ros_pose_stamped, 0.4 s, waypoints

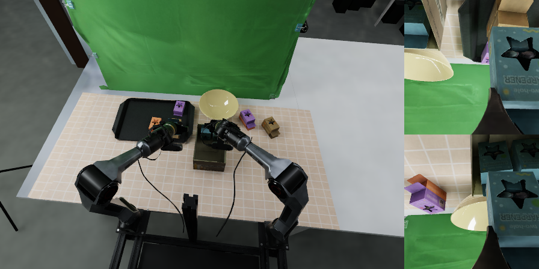R 382 -42 196, 61 2 -79, 2 100 4, 45. L 368 167 197, 72 0 -70, -2 100 -2, 45. Camera -170 11 982, 54 3 -84, 8 -100 2
right_pose: {position: {x: 0.3816, y: -0.0415, z: 0.1959}, orientation: {x: 0.015, y: 0.946, z: 0.016, w: 0.323}}
right_gripper: {position: 0.0449}
left_pose: {position: {x: 0.3682, y: 0.1666, z: 0.1966}, orientation: {x: -0.012, y: 0.921, z: -0.007, w: 0.390}}
left_gripper: {position: 0.0450}

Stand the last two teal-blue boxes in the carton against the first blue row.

right_pose: {position: {x: 0.3874, y: -0.0376, z: 0.1314}, orientation: {x: 0.003, y: 0.960, z: -0.007, w: 0.281}}
right_gripper: {position: 0.0420}
left_pose: {position: {x: 0.3683, y: 0.1666, z: 0.1969}, orientation: {x: -0.012, y: 0.921, z: -0.007, w: 0.390}}
left_gripper: {position: 0.0420}
